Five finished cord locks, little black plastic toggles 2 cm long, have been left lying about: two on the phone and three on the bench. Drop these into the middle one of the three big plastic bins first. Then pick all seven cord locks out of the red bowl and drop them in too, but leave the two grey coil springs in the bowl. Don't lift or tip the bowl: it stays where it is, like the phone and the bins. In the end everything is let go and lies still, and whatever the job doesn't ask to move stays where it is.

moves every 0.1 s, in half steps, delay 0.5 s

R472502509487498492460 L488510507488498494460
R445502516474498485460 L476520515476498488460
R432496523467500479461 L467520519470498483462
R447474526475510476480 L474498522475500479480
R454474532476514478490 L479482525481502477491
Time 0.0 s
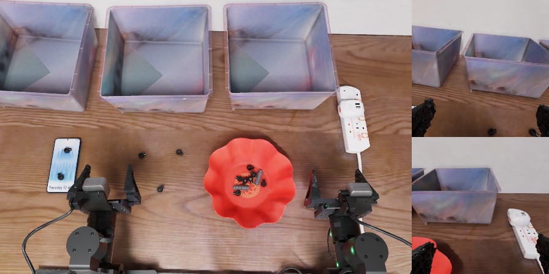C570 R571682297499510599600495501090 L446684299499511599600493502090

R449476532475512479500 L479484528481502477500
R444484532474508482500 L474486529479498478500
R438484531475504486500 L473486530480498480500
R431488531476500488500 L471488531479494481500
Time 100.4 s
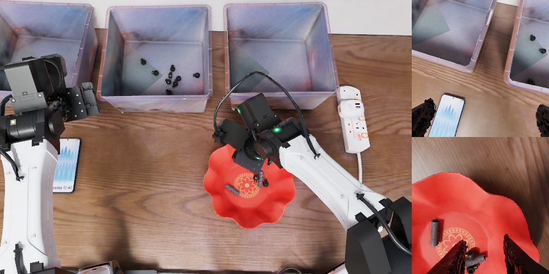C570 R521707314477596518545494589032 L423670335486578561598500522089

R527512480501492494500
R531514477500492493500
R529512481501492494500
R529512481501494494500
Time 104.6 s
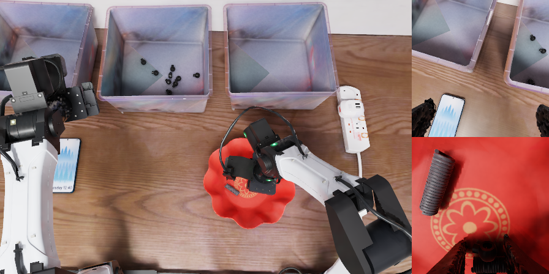C570 R532729300489599498516503599032 L423670335486578561598500522089

R493498508504500502468
R496498508503500500468
R501498504502500499481
R501498504502500499481
R501500502500500500481
R500450503511502504490
R500402503520502510490
R499404506520502510490
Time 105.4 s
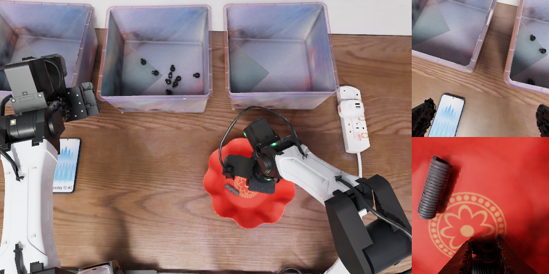C570 R531729301487599499516503599020 L423670335486578561598500522089

R497434510516502508490
R500478500
R502490496
R502490496
R502490496
R502490499
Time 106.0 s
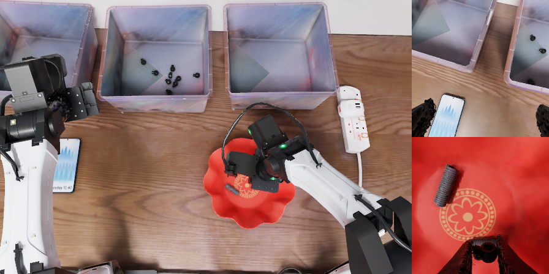C570 R531719302484598507516496599020 L423670335486578561598500522089

R500490500
R500492500
R500494500
hold
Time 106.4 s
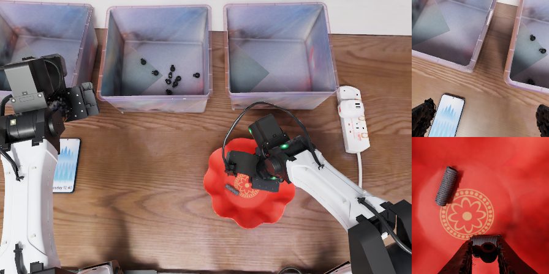C570 R531718302484598507516496599020 L423670335486578561598500522089

hold
hold
hold
R480472530506506505490
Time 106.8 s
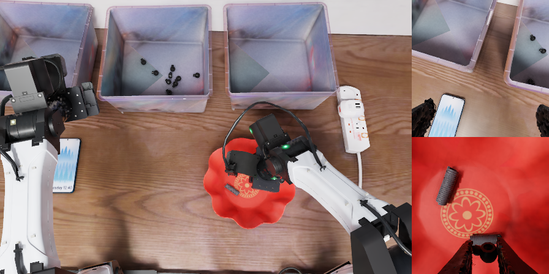C570 R531717302483598508516495599020 L423670335486578561598500522089

R458444561512514509490
R436418592518522514490
R431418598518524514490
R432434590512526513490
R433440587511526512490
R432438593512528513490
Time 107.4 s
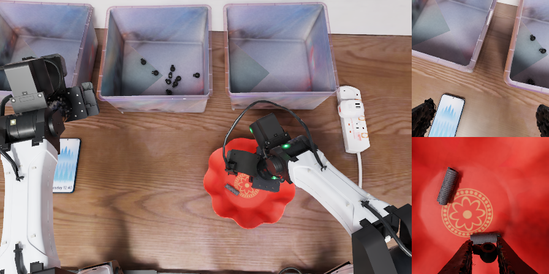C570 R530715304483598509518494598020 L423670335486578561598500522089

R431438595513528515490
R440454584511526514490
R448470571508524511490
R450484564507522510490
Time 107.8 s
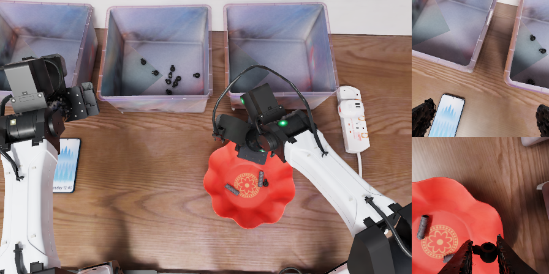C570 R520698320475594524531484594020 L423670335486578561598500522089

R449490565508520511490
R447496569510520513490
R445498573511522514490
R442506573509522516490
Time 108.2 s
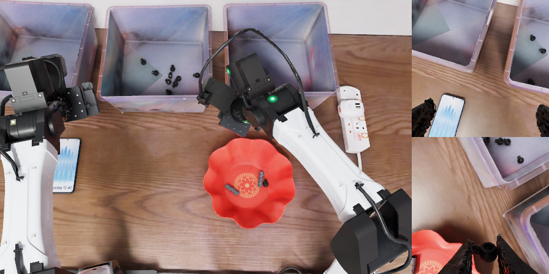C570 R509685335469588536544480587020 L423670335486578561598500522089

R442512573509522516490
R442520573509520516490
R442524573509520516490
R441528571509520516490
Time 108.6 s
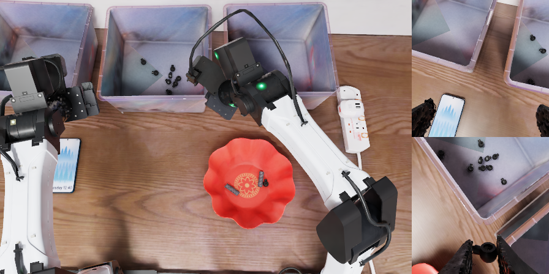C570 R502680345466583544554479581020 L423670335486578561598500522089

R441530571509520516490
R458528548506514511514
R477526527501510504513
R488520514501506502511
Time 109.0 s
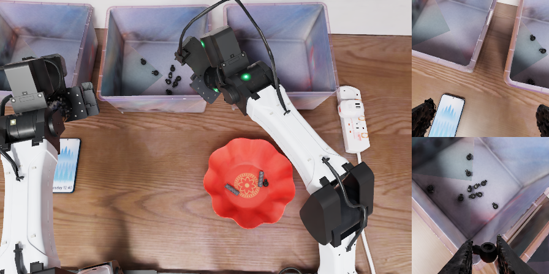C570 R493679357462576553564480574020 L423670335486578561598500522089

R490514513
R490518510
R490522507
R508508487496498488500
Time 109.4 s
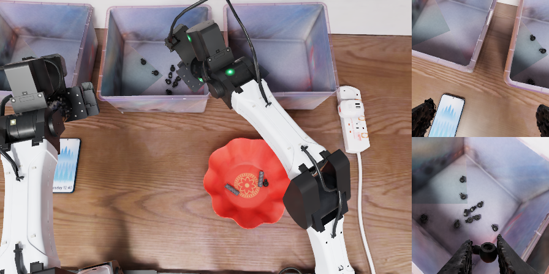C570 R486681366460570559571483568026 L423670335486578561598500522089

R527492465491496482500
R543472451493492478500
R548452444499490478500
R556438434505488479500
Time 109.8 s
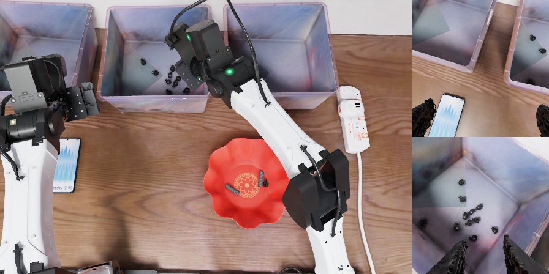C570 R486680366460569560572484567032 L423670335486578561598500522089

R561442428503488478500
R564466425499486476500
R564488425497486472500
R564508425493484470500
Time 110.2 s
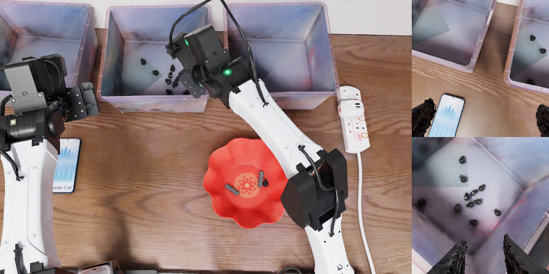C570 R490685361467578553570483569032 L423670335486578561598500522089

R565512427493484470500
R562514429491484472500
R562518429493484473500
R561524430494484475500
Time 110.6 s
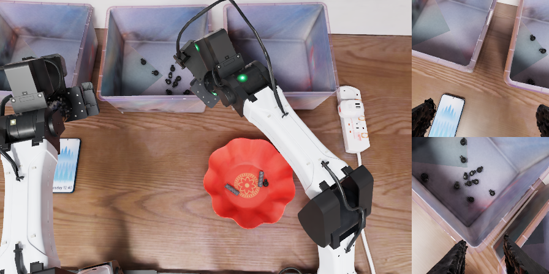C570 R497679352472581551566477572032 L423670335486578561598500522089

R559530429493484473500
R556532431492484476500
R553534431492484476500
R553538431491484477500
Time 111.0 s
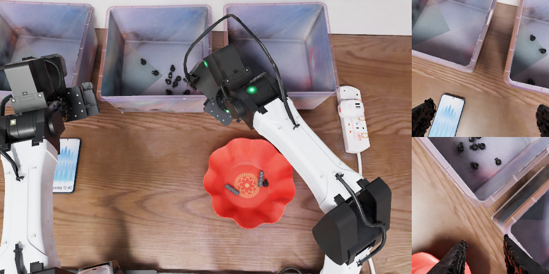C570 R507684340483589543557473578032 L423670335486578561598500522089

R550538433492484479500
R549540434492486479500
R547540436493484480500
R547540436493484480500
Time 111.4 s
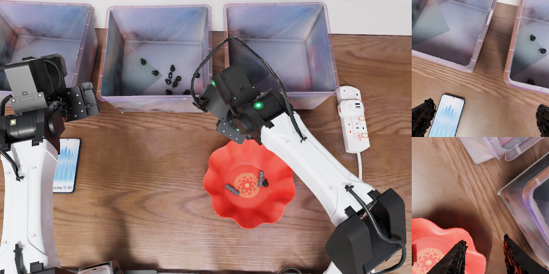C570 R516691330492593537549471582032 L423670335486578561598500522089

R550540436493484480500
R548540437493484480500
R551540438491484482500
R535524457495488486500
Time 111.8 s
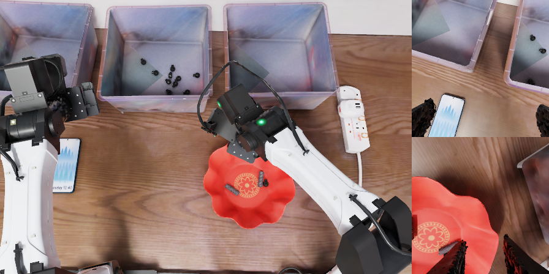C570 R522698321500595531542472586032 L423670335486578561598500522089

R533522461495488486500
R531522462496488488500
R535526457493488488500
R528516467496490491500
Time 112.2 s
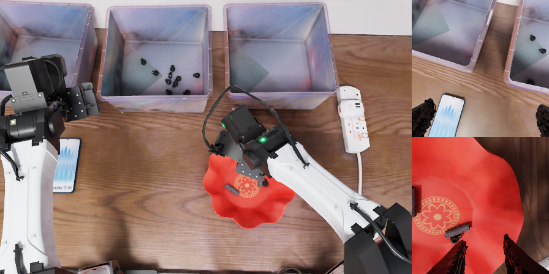C570 R530707310509597524534474590032 L423670335486578561598500522089

R523510473497490492500
R521510475498490494500
R520510473497492492500
R520510473495492494500
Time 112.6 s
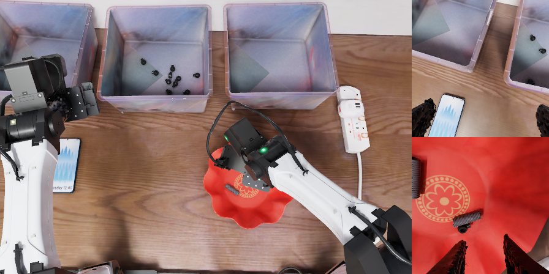C570 R534711305514597521529475592032 L423670335486578561598500522089

R518508477496492495500
R521510475496492495500
R519510476496492495500
R518508477498492494500
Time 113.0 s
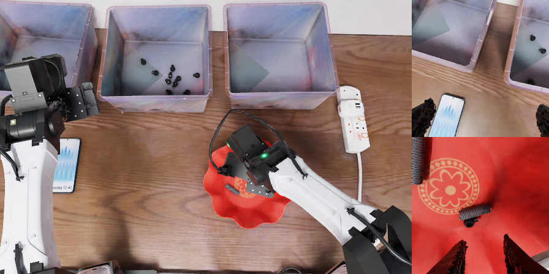C570 R537715302517597519526477594032 L423670335486578561598500522089

R514504482499494496500
R511500484500494497500
R510498487
R510498487
